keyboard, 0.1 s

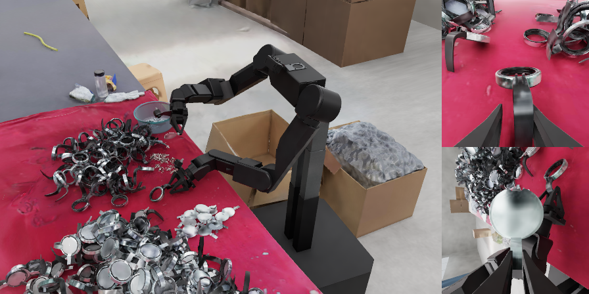R -172 1016 1598, 12 48 -87, -23 86 45, 11. L -210 1204 1447, -79 42 -45, -50 0 87, 32. Camera 1233, 0 56 83, 100 0 0

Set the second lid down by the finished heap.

R> x11 L> x7
